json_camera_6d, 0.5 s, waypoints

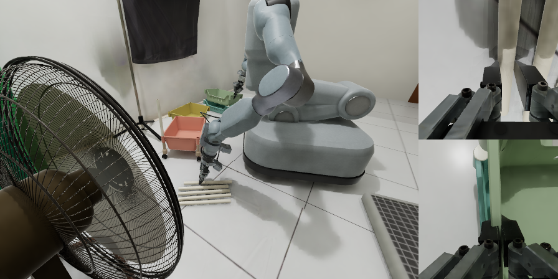R 227 -378 1661, -35 87 34, -73 -49 48, 3. L -47 216 918, -26 84 47, 6 50 -87, 15. Camera 657, 0 -87 -50
{"right": {"position": [0.227, -0.378, 1.661], "rotation": [-0.589, 0.078, -0.804, -0.726, -0.488, 0.484], "gripper": 0.003}, "left": {"position": [-0.047, 0.216, 0.918], "rotation": [0.963, 0.199, 0.180, 0.059, 0.497, -0.866], "gripper": 0.015}}

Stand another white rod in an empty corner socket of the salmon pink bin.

{"right": {"position": [0.218, -0.364, 1.657], "rotation": [-0.631, 0.191, -0.752, -0.727, -0.482, 0.488], "gripper": 0.000}, "left": {"position": [-0.047, 0.216, 0.917], "rotation": [0.965, 0.202, 0.166, 0.046, 0.495, -0.868], "gripper": 0.003}}
